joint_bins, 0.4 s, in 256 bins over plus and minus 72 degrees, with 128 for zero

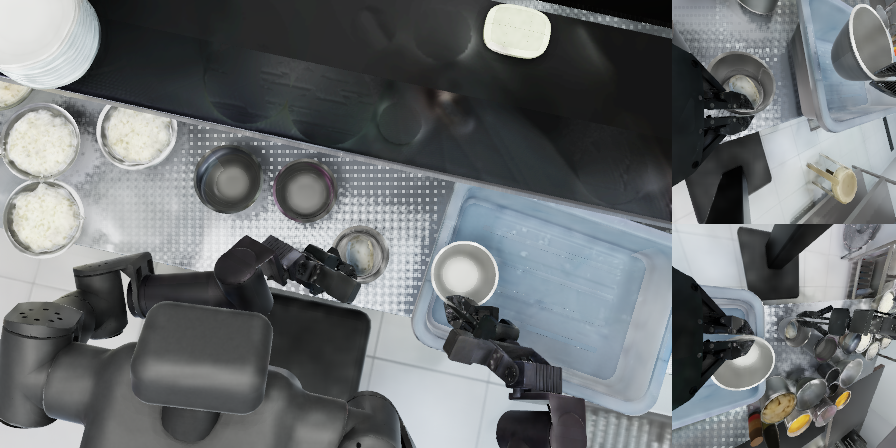R joints 69 -39 -47 -126 4 -13 56, 206 -371 212, 36 43 -82, 93 -19 31, 8. L joints -18 13 -72 -109 -36 54 -56, 212 -166 81, -3 -51 -86, -97 24 -10, 10. Camera 198 -137 1509, 9 1 -100, 21 -98 0

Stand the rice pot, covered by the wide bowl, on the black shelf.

128 128 128 128 128 128 128 0 122 129 124 119 130 138 125 0
